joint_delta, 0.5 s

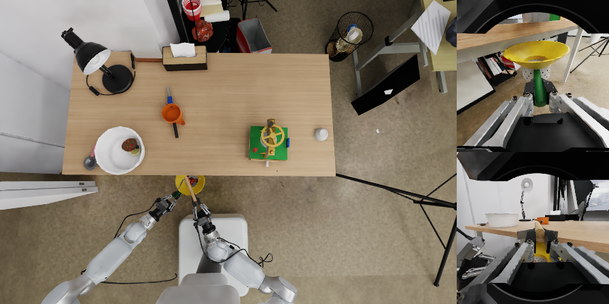R joints -69 66 -27 104 -2 23 37, 403 58 42, 90 39 19, 40 -92 -1, 16. L joints 57 -26 26 -97 -45 -22 6, 421 147 -90, 67 -68 -30, -71 -71 0, 16. Camera 474 -110 1127, 13 0 -99, -2 -100 0

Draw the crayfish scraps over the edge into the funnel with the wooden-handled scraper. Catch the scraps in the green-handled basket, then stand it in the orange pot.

R518477528559544449482484 L550524510449528479421484
